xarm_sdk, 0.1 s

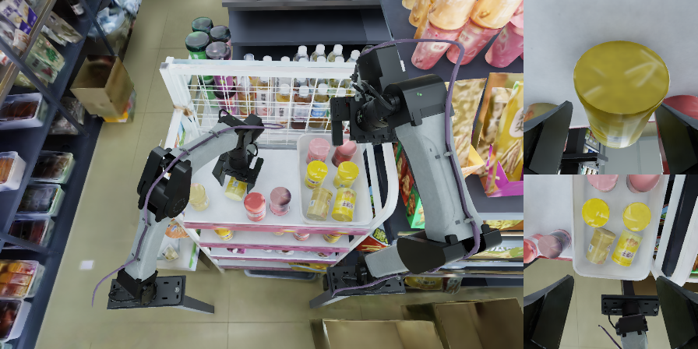R 275 -252 324, 47 1 -88, 0 -100 -1, 87. L 311 55 37, -5 4 -100, -36 -93 -2, 86. Camera -101 -22 896, 46 -1 -89, -5 -100 -1
right.set_servo_cartesian([274.8, -251.8, 323.8, -179.5, -28.2, -0.1])
right.set_gripper_position(850)
left.set_servo_cartesian([310.7, 55.0, 37.4, -178.9, 3.5, -21.1])
left.set_gripper_position(839)

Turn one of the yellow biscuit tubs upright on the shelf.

left.set_servo_cartesian([308.7, 54.8, 27.7, -179.2, 5.1, -21.5])
left.set_gripper_position(846)
